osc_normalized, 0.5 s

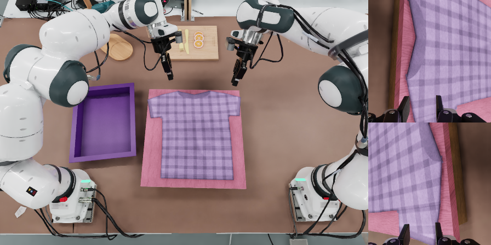R 431 -199 171, -60 25 -76, 77 -7 -63, 35. L 454 90 190, -63 -22 -75, -77 -1 64, 35. Camera -87 23 1038, 35 1 -94, -1 -100 -1

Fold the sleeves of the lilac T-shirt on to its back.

[-0.109, -0.019, 0.044, -0.210, -0.088, -0.450, 0.21, -0.144, 0.084, 0.000, 0.205, -0.103, 0.488, 0.22]
